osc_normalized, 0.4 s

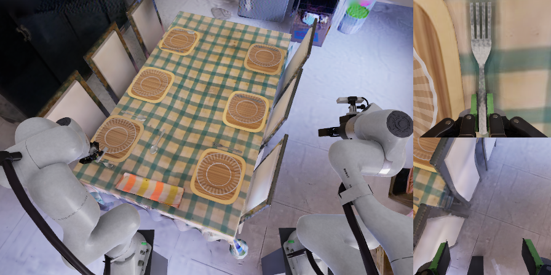R 350 -440 400, 48 0 -88, 3 -100 2, 88. L 438 632 21, -1 -1 -100, -92 40 0, 11. Camera -150 35 1225, 51 0 -86, -1 -100 -1

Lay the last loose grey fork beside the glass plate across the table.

[0.000, 0.000, 0.000, 0.000, 0.000, 0.000, -1.00, 0.000, -0.003, 0.000, 0.000, 0.000, 0.000, 0.94]
